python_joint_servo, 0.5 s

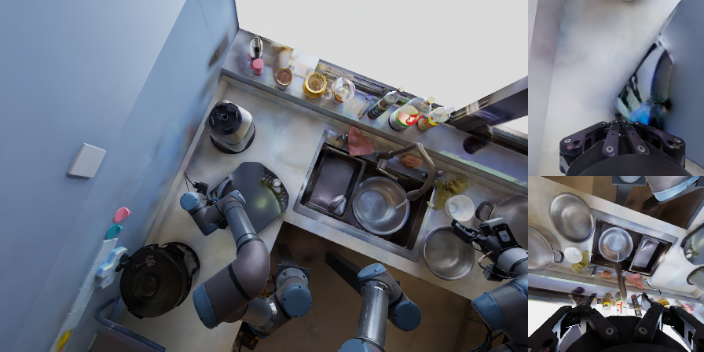R joints 44 -126 112 -96 -69 -41, 381 -278 514, 48 2 -88, 0 100 2, 87. L joints 133 -56 111 -145 -90 230, 329 693 36, 0 0 -100, -13 -99 0, 0. Camera 349 385 1358, 12 2 -99, 13 -99 -1
right.servo_j([0.776, -2.195, 1.946, -1.667, -1.209, -0.716])
right.gripper.move(0.087)
left.servo_j([2.313, -0.969, 1.930, -2.537, -1.577, 4.020])
left.gripper.move(0.000)

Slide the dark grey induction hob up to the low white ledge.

right.gripper.move(0.088)
left.servo_j([2.323, -0.944, 1.974, -2.602, -1.583, 4.077])
